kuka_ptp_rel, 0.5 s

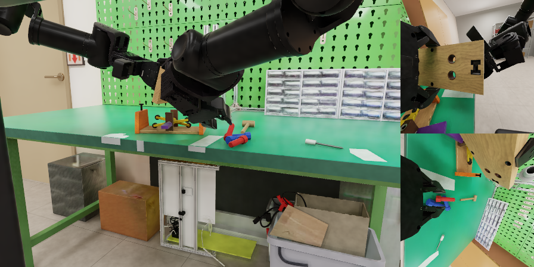R joints -13 -48 66 -118 -53 18 -71, 409 -182 63, 86 -16 -49, 0 -95 32, 39. L joints -51 36 -78 -82 -46 -35 2, 436 -67 157, 9 -94 -34, 6 35 -94, 96. Camera -280 -426 172, 90 40 -19, 41 -91 0

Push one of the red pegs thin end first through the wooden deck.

R: GRIP(40.4)
L: PTP_REL {A1 0.13, A2 0.09, A3 0.16, A4 -0.19, A5 -0.03, A6 0.00, A7 -0.13}
L: GRIP(54.4)
